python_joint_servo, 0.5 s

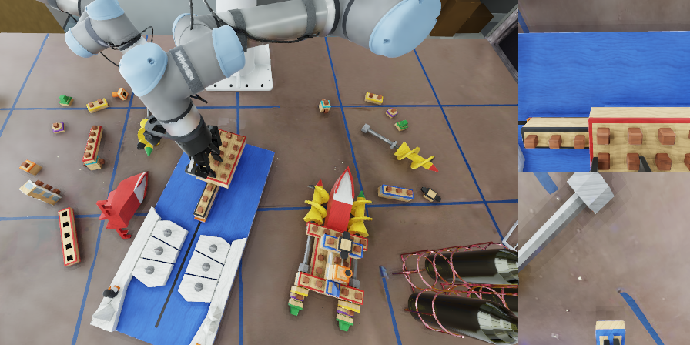R joints 5 -93 113 -39 79 206, 226 -200 57, 26 44 -86, -86 50 0, 6. L joints -29 -164 -61 -77 -98 45, 512 -67 133, 10 24 -97, -94 35 -1, 46. Camera 795 8 705, -42 7 -91, 6 100 5
right.servo_j([0.088, -1.621, 1.973, -0.688, 1.377, 3.589])
right.gripper.move(0.006)
left.servo_j([-0.514, -2.869, -1.058, -1.339, -1.703, 0.780])
left.gripper.move(0.046)

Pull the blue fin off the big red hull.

right.servo_j([0.084, -1.600, 1.910, -0.649, 1.373, 3.590])
right.gripper.move(0.000)
left.gripper.move(0.006)
